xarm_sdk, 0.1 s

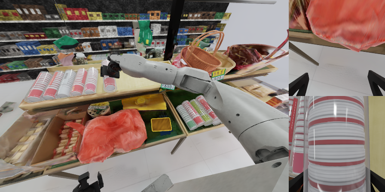R 808 -10 536, 69 23 -68, -6 -92 -38, 75. L 376 294 130, 78 6 -62, -2 -99 -12, 89. Base. Head -28 42. Camera 177 27 858, 65 -35 -67, -47 -88 0
right.set_servo_cartesian([807.6, -10.0, 535.8, -150.8, -38.5, -23.1])
right.set_gripper_position(710)
left.set_servo_cartesian([376.2, 293.9, 130.3, -168.7, -50.8, -10.0])
left.set_gripper_position(844)
base.move(0.0, 0.0, 0.0)
head.move(-28.0, 42.2)

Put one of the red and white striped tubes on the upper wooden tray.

right.set_servo_cartesian([832.9, -6.5, 533.6, -151.3, -38.2, -23.9])
right.set_gripper_position(611)
base.move(-0.1, 0.0, 0.0)
